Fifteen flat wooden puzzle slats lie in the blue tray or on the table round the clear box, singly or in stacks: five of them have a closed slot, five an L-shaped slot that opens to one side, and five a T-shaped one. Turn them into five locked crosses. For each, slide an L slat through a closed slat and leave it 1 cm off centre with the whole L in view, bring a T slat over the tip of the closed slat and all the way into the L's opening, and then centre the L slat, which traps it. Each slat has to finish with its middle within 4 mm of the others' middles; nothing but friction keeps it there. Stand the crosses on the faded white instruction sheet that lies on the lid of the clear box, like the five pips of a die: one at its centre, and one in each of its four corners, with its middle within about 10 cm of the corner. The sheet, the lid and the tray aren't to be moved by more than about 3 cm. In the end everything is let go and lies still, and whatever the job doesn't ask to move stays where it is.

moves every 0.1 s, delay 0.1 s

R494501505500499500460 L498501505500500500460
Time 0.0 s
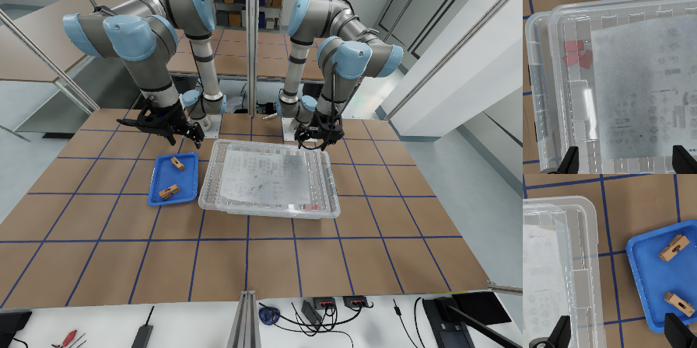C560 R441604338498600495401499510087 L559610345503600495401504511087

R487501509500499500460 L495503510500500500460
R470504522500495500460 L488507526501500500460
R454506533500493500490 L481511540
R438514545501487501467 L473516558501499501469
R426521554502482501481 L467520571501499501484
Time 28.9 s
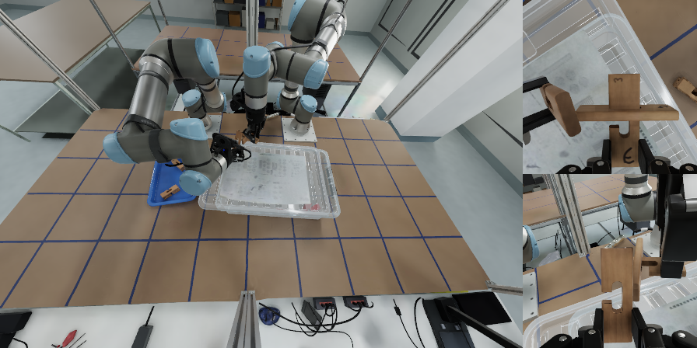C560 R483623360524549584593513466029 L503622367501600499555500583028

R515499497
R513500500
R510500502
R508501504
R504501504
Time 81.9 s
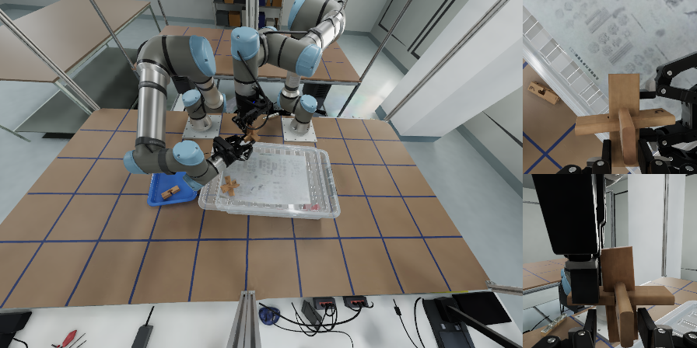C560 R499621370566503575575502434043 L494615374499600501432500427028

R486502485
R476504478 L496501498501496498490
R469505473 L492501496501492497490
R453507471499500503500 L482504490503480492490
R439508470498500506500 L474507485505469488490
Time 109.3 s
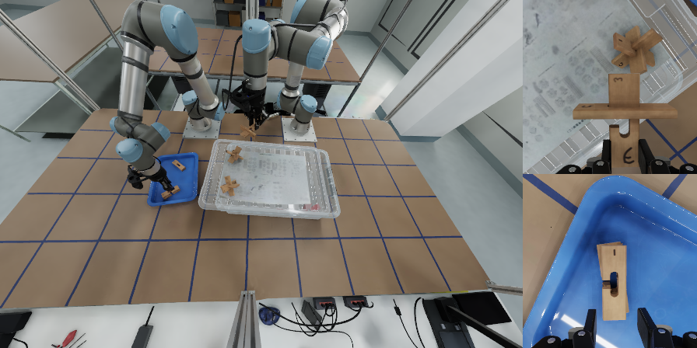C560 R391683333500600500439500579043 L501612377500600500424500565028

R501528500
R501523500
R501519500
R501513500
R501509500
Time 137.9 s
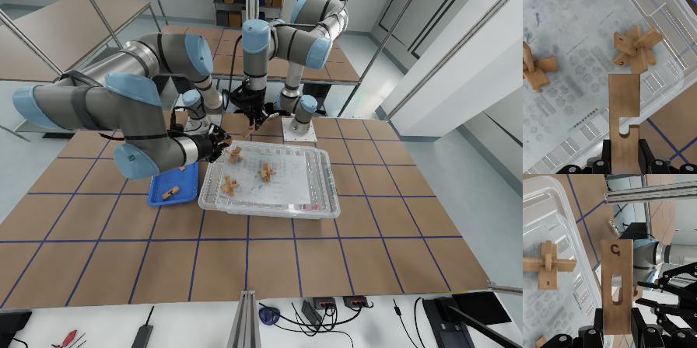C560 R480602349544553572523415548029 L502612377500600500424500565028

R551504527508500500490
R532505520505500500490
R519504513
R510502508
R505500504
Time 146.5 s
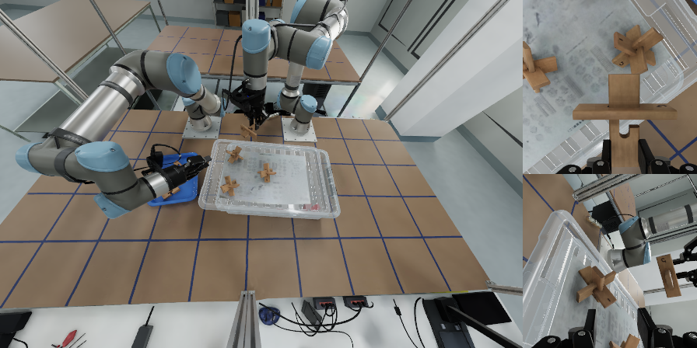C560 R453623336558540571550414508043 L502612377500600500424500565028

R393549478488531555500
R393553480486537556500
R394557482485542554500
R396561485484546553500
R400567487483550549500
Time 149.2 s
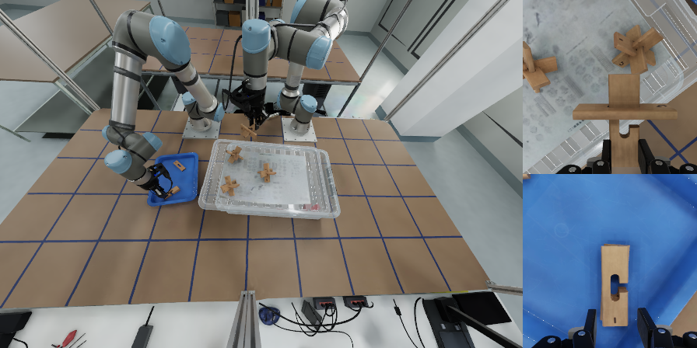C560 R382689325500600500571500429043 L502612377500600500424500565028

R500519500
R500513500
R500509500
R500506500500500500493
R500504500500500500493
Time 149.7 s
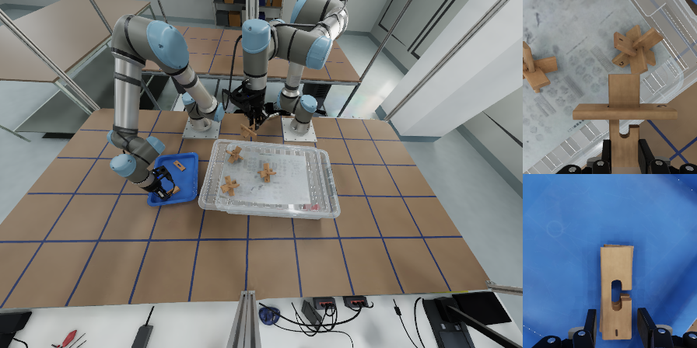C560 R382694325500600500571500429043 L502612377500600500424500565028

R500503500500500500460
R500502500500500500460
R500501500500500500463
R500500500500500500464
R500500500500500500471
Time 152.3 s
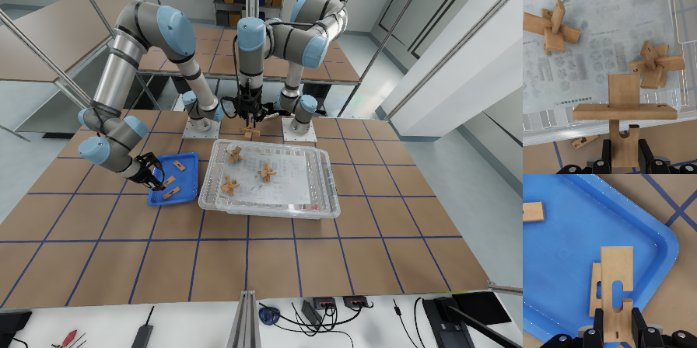C560 R391665327513599506572495430029 L498611378500600501401500514028

R578405514512498474490 L486501498501443500490
R587409516514498472490 L487501497501444500490
R594411518516499471490 L487501496501444500490
R599417520518500471490 L489500495500451500490
R601423521519501472490 L490500495500457500490
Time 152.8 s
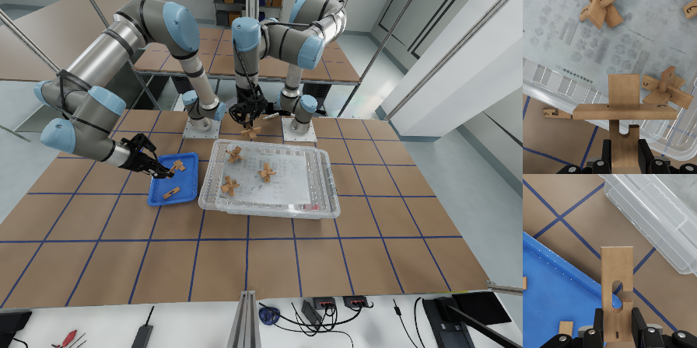C560 R415638331539590520570485430029 L494611377499600501410500456028

R603431523520502474490 L492500496500468500490
R604437524520503476490 L494501497500476500490
R607445526520504478490 L496501498500485500490
R609452528520505479490 L498501499500491500490
R610464532519505481490 L499501499500495500490
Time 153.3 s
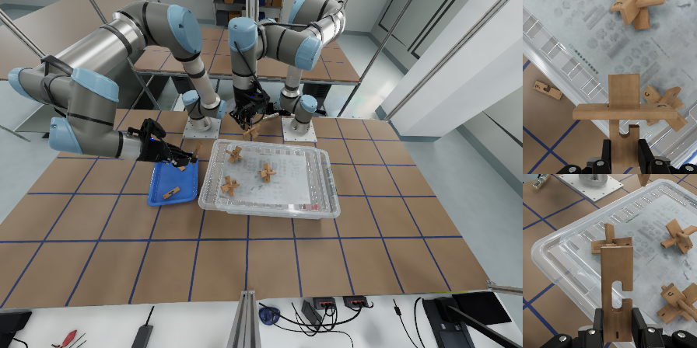C560 R446618338562570535564481425029 L492611376499600501429500429028

R611474534519505483490
R605487536516504487490
R598497537514504489490
R578504531510503493490
R561506526506502495490
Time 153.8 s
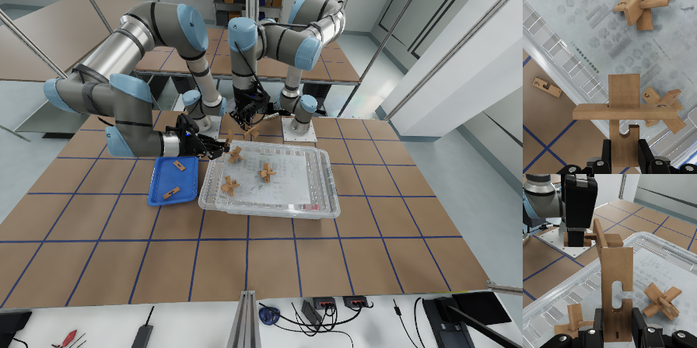C560 R478611348574552543557486419029 L492611376499600501431500427028

R540505518503501497490
R524503511
R513501506
R507500503
R503499502
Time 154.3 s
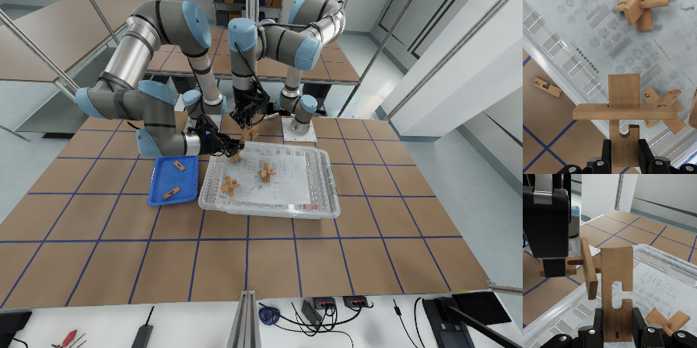C560 R490613353576547544556487418029 L492611376499600501432500427028

R502499501
R501499501
R501498501
R501498501
R501498500
R501498500
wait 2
R501498500
hold
R499499503
R497499506500501501490
R494499510
R492500513500502501490
R490501513
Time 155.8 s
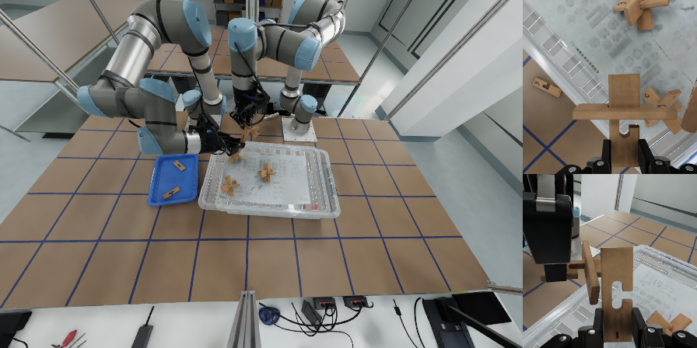C560 R490612354576548544555487418029 L492611376499600501431500427028

R490501513500502502490
R493501512
R496501512
R499502510
R501502508
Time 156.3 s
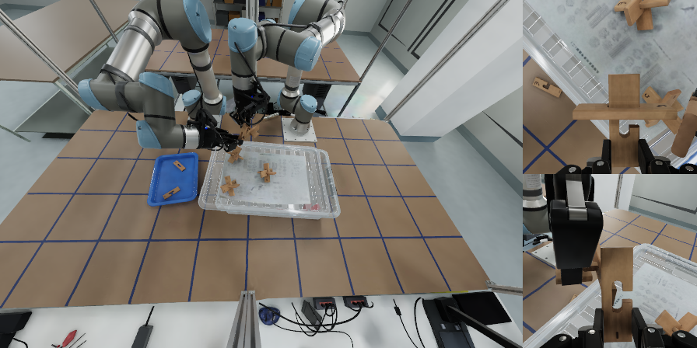C560 R488612358576549543554488417029 L492611376499600501431500427028

R502502505
R503502502
R503502500
R503502499
R503503498500499500490
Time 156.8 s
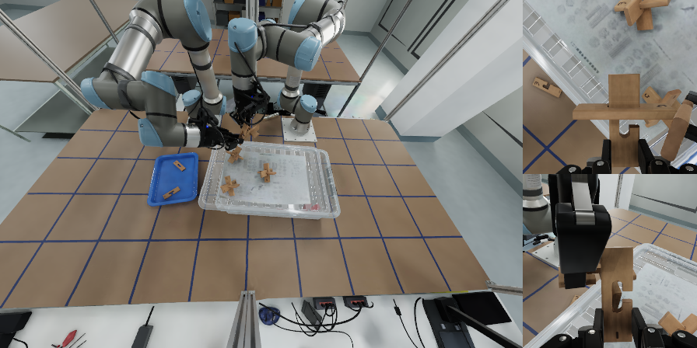C560 R489612359576549542554488417029 L492611376499600501431500427028

R502505498501498501490
R502506498503495501490
R501508499505492502490
R501509500508490501490
R500510501510488499490
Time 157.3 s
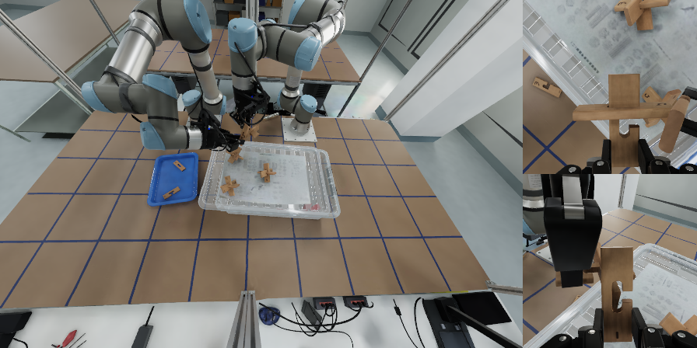C560 R489613359574549546557490418029 L492611376499600501431500427028

R501510502514487496490
R501510503517486492490
R501509504519487488490
R502508505521489485490
R502507505521491483490
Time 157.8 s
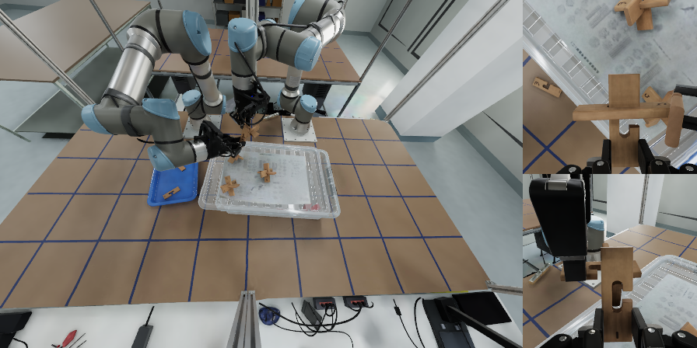C560 R490616360569537562567498426029 L492611376499600501431500427028

R503506505522494482490
R504504505520496482490
R504503505518498483490
R505502505514499487490
R505500505510500490490
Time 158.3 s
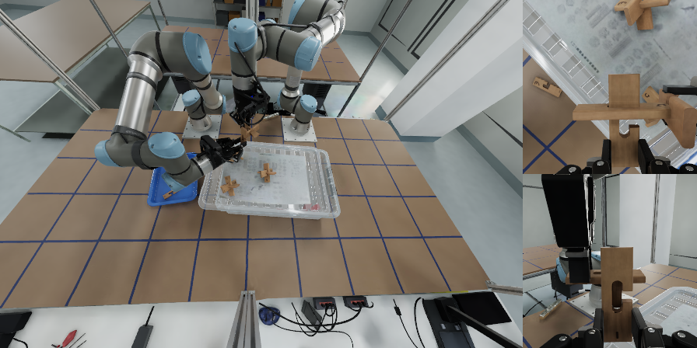C560 R491617361569510571572500430029 L492611376499600501431500427028

R504500504506500494490
R503500503504500497490
R502500501
R501501501
hold
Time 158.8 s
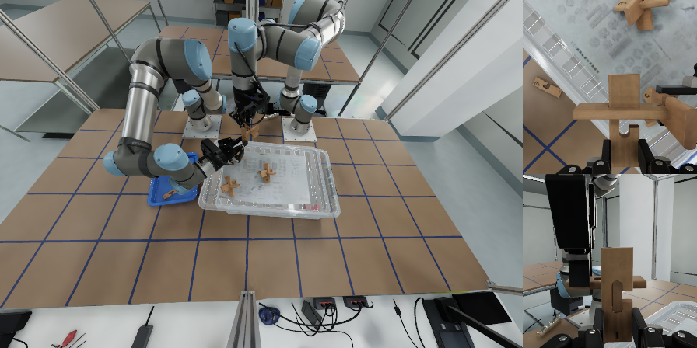C560 R492617363570501572572501430029 L492611376499600501431500427028

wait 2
R501501501
R502501502
R504500505
R506500508
R507499508500499500490
R507498508
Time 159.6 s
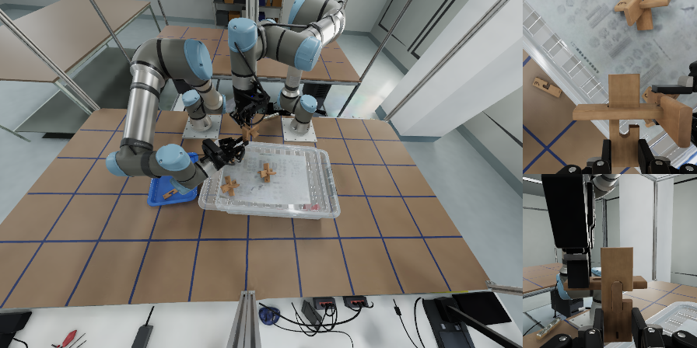C560 R493617363570500572572501430029 L492611376499600501431500427028

R506498508
R506499508
R505499507
R505499506
R504499505
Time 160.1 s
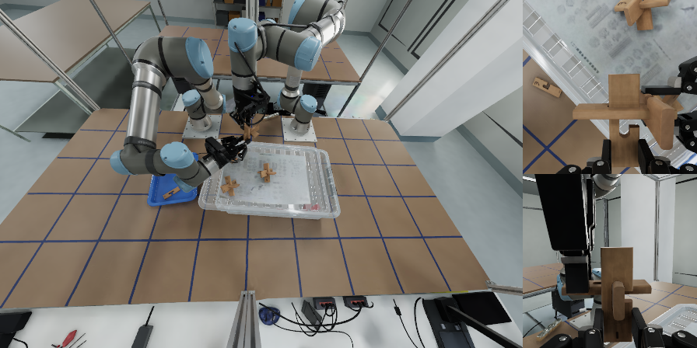C560 R495617366569500572572501431029 L492611376499600501431500427028

R504499503
R503499502
R503499501
R503500501
R503500501
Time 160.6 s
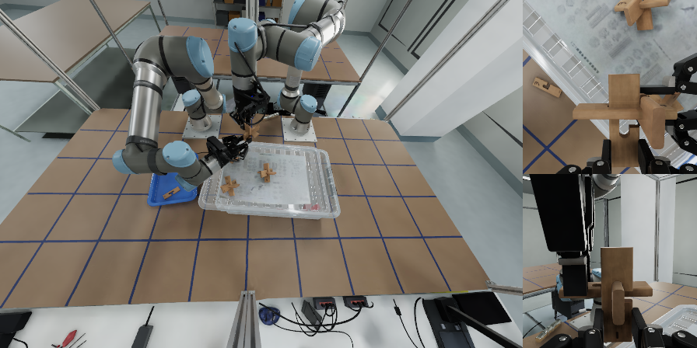C560 R496617367569500572572501431029 L492611376499600501431500427028

R503500502
R504500503
R503500503
R503499503
R502499502
R502499502
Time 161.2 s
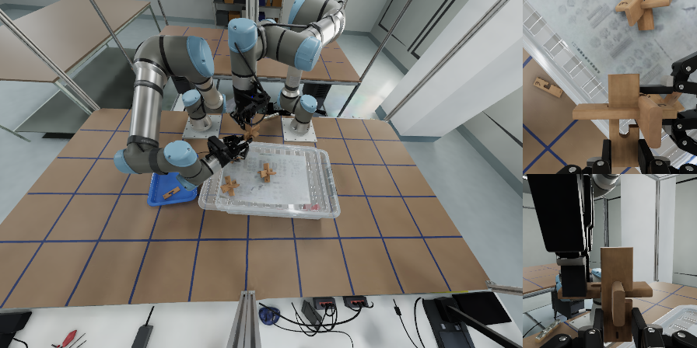C560 R497617367569500572572501431029 L492611376499600501432500427028

R501499502
R501499501
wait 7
R500499500
R498499499
R496499497
R493499495
R492500494
R491500493
R495500497
R498500500
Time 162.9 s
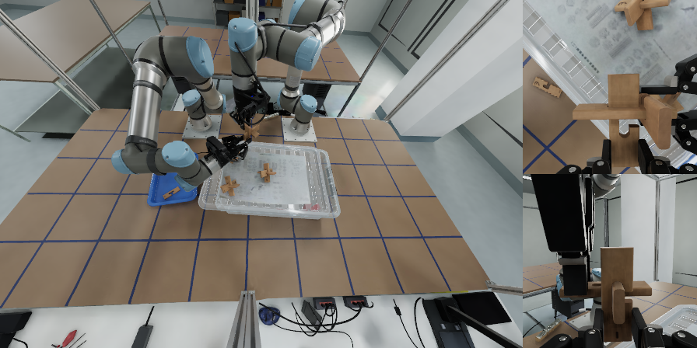C560 R496617366569500572572501431029 L492611376499600501432500427028

R501500502
R502500504
R503500503
R503500503
R503499502
R502500501
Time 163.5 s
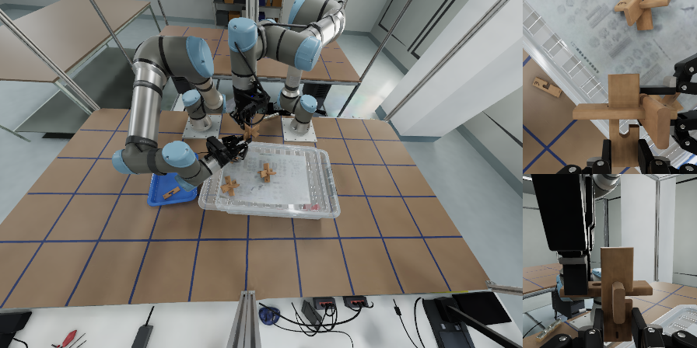C560 R496617367569500572572501431029 L492611376499600501431500427028

R502499501
R502499501
R503499502
R504500503
R503500503
R502500503
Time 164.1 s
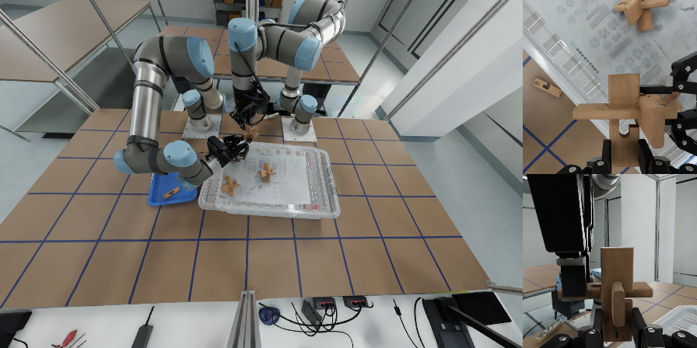C560 R497617367569500573573501431029 L492611376499600501431500427028

R502500502
R502499502
R501499501
hold
hold
hold
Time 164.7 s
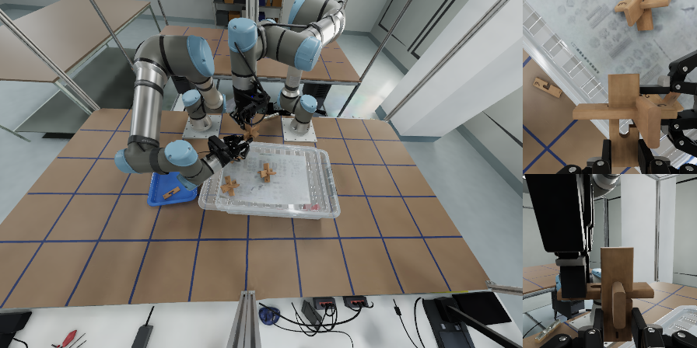C560 R497617367569500573573501431029 L492611376499600501431500427028

hold
R502500503
R505500506
R506501507
R508501508
R507501507
R506501506
R504501504
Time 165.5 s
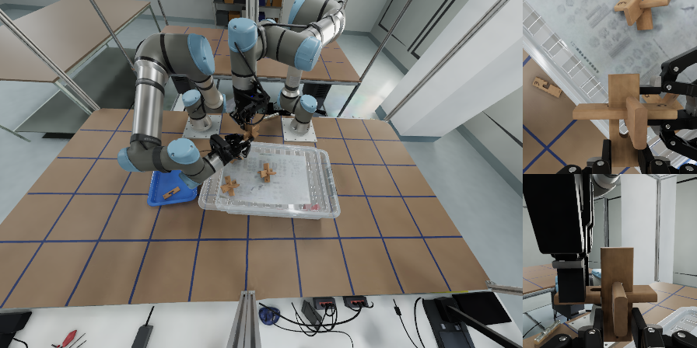C560 R499617369569500572572501431029 L492611376499600501431500427028

R503500503 L501500499
R501500501 L503500498
L504500496
L505500495
R499501499 L506500494
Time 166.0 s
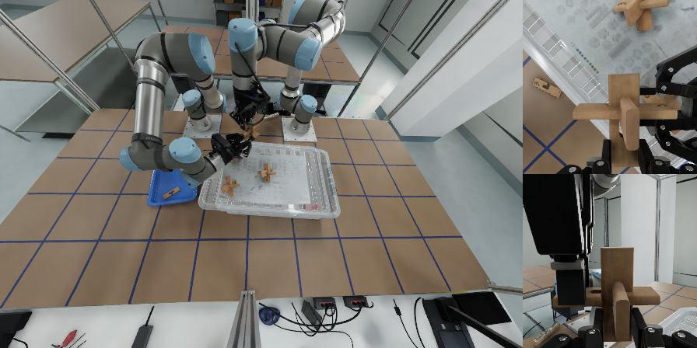C560 R500617370569500572572501431029 L492611376499600501431500427028

L506500495
L505500495
L504500497
L503500498
L502500499
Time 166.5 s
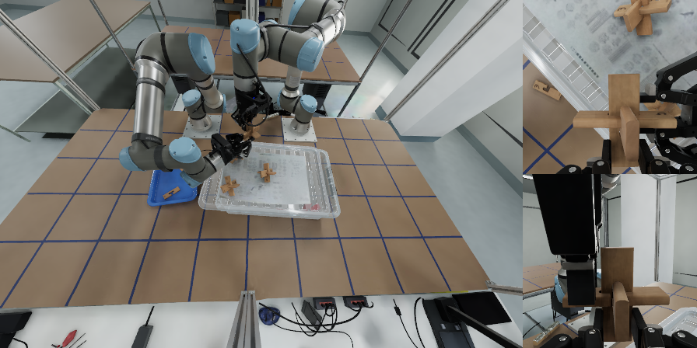C560 R500617370569501572572501431029 L493611374499600501431500427028

hold
hold
hold
hold
hold
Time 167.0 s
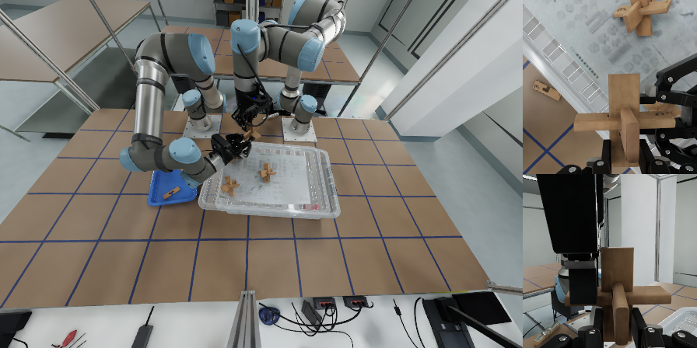C560 R499617370569500572572501431029 L493611374499600501431500427028

hold
R500499500500500500514
R500499500500500500514
R500499500500500500514
R500499500500500500514
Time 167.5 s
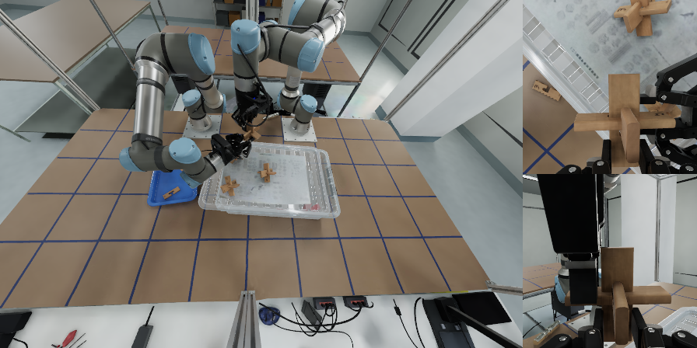C560 R499617370569500573572501431030 L494611374499600501431500427028

R500500500500500500512
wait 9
R498500498
R496501496
R489502489
R483503483
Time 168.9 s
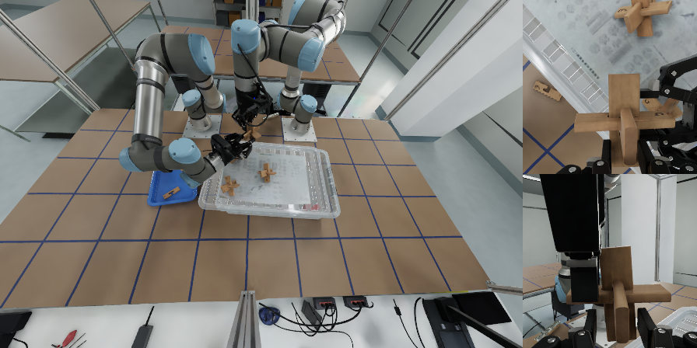C560 R499617369569500573573501431043 L494611374499600501431500427028

R473505476499500499500 L504500495501501499490
R465506471 L509500491501501498490
R449509469492499497500 L522501479501502494490
R435511468486498494500 L533503468501502491490
R417516473472496490500 L548505454502503486490
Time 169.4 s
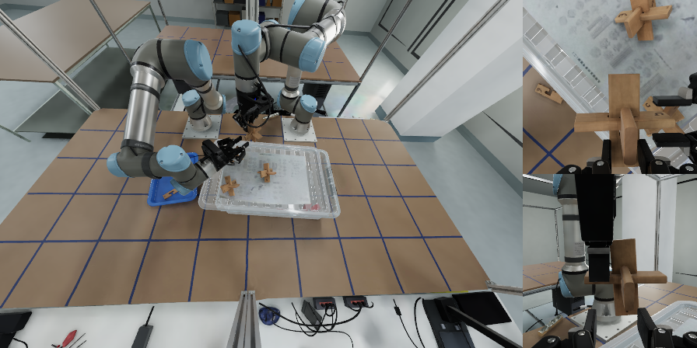C560 R490619363569501573573499431043 L496611372501600501431501428028

R404521478461494486500 L559507444502504482490
R394526486449490484500 L567510437503505477490
R389530493440486483500 L572512432503506474490
R387536501434482485500 L575515431503507471490
R387540506430478487500 L576518430503508470490
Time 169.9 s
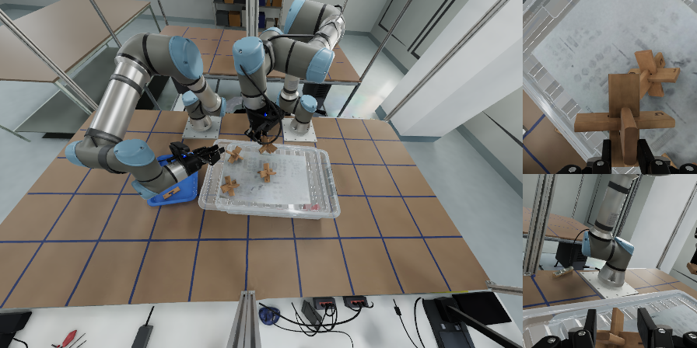C560 R462625357565522573575461446043 L513614356521598503430517431028

R388545512428474491500 L574521432502508470490
R390549515427470496500 L572524435502507470490
R393555519430467503500 L570531437501507471490
R396559521433466509500 L568537438501506471490
R402566523439465515500 L563548442501506474490
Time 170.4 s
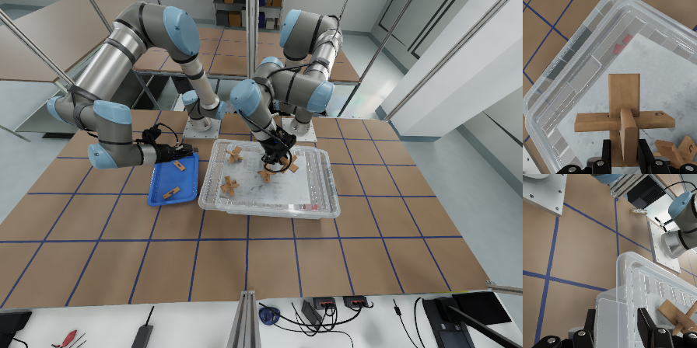C560 R429640360551567554576435509043 L535620336550587502434540437028

R406572524444466520500 L558557447501505476490
R416580523451468524500 L547562457501504480490
R423586523457470527500 L538564466500503484490
R438588520466475526500 L526556477500502488490
R450587517473480524500 L517548486500501492490
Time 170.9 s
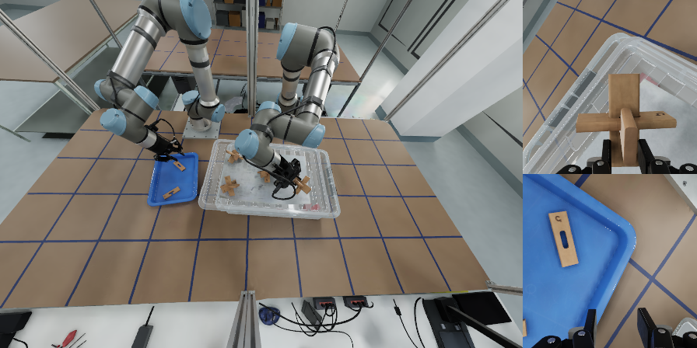C560 R402663367521596519572472564043 L551636321569573499442555440028

R466572513482486518500 L510534492500501495490
R478558509488491513500 L506524496
R487538506493495508500 L503515498500500499514
R493523503496497504500 L502509499500500500511
R496512502498499502500 L501505499500500500511
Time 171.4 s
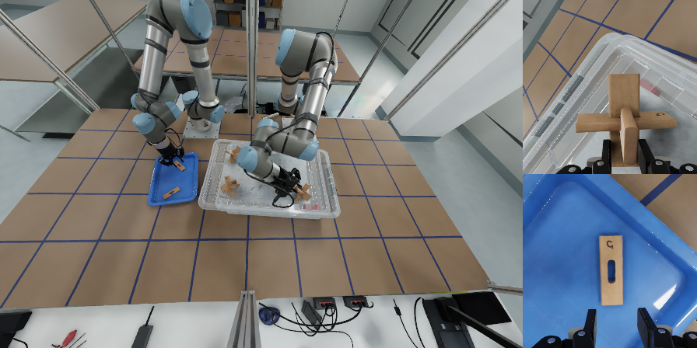C560 R392684371502600501564498577043 L554646318573569498444558440028

R498505501 L501503500501500500511
R499502500 L501503500501500500508
L501502500
L501502500
hold
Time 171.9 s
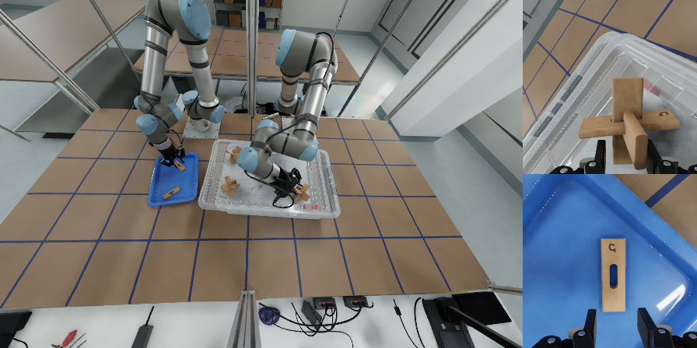C560 R391686371500600500564500577043 L555647318573569499444558441039

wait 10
L497498500
L495495500
L488489501
L481484502
L473477507
L467471511
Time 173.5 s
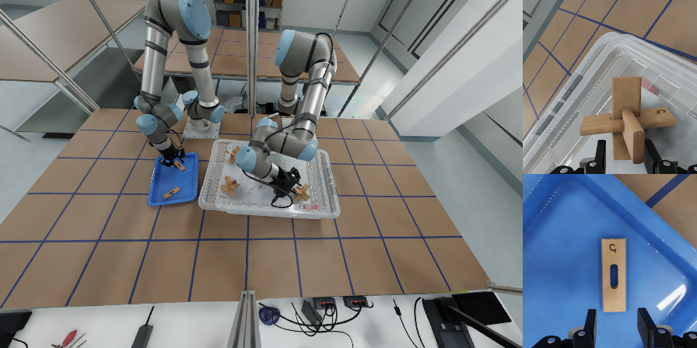C560 R391686371500600500564500577043 L552645318573569499444558441038

L460463529504504502500
L456457546508507504500
L457453566514513508500
L459451582519518512500
L467456595524524515500
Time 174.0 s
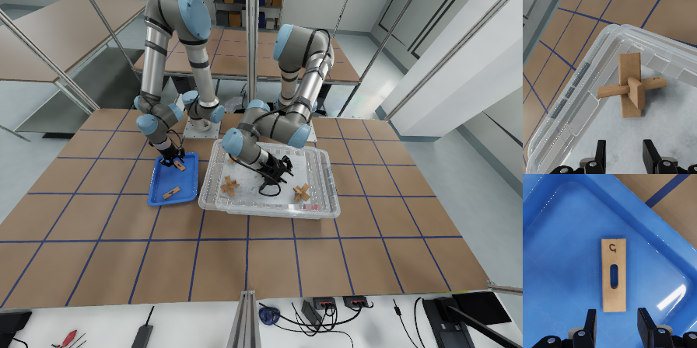C560 R391686371500600500564500577043 L541634328570571500439560447038

L474461604527529517500
L483471611529534520500
L489479614529538521500
L496494616528542523500
L500506615527545524500
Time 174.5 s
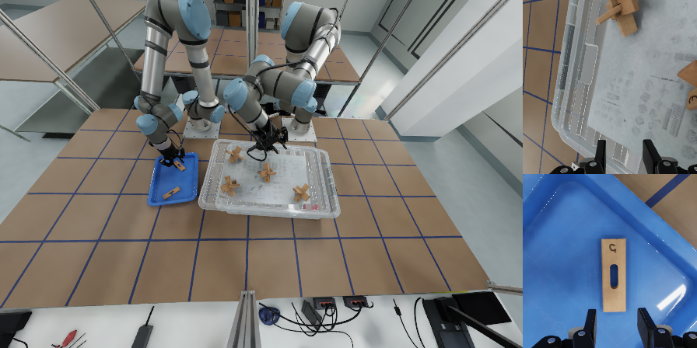C560 R391686371500600500564500577043 L533623359556583502418556486038

L504524611525548525500
L507538607523550525500
L509557597519552525500
L510571588517553525500
L510588574513554524500
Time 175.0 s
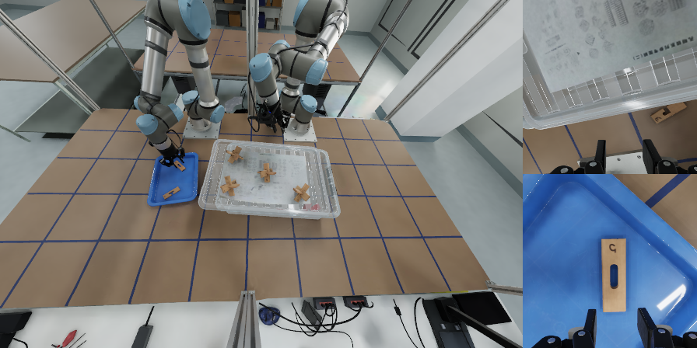C560 R391686371500600500564500577043 L534631392534594503414530542038

L509601564510554524500
L507609550507551522500
L506613540504548521500
L504609529502541517500
L503603521501534514500
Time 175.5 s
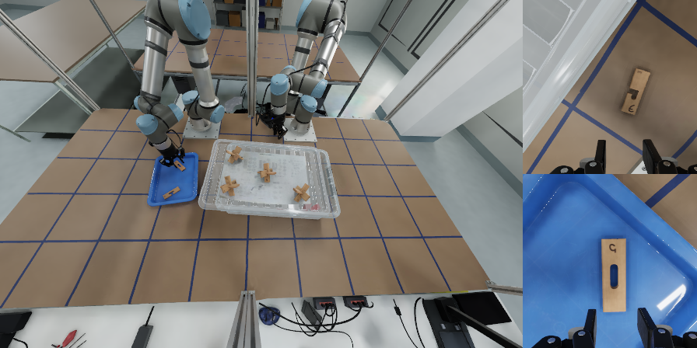C560 R391686371500600500564500577043 L537661410511599501445505583038

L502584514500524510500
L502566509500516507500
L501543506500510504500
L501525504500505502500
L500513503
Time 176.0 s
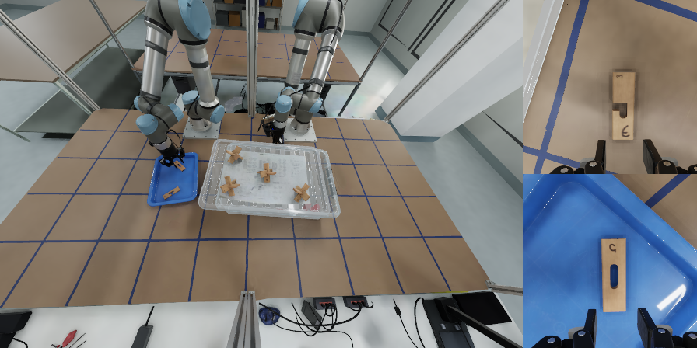C560 R391686371500600500564500577043 L537685414501600500467500594038

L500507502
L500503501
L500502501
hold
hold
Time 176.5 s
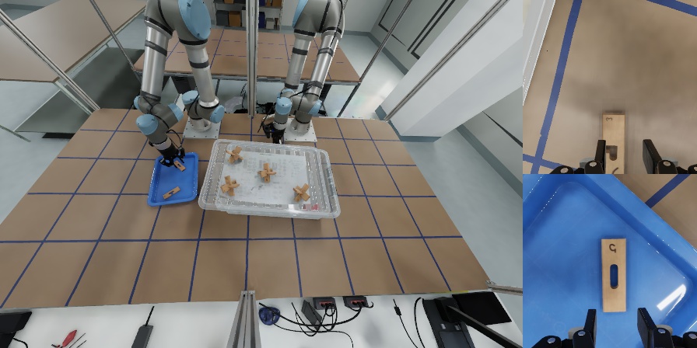C560 R391686371500600500564500577043 L537687414500600500468500595038

hold
L504501501
L507500501
L516500502
L524500502500501500500
L532500503
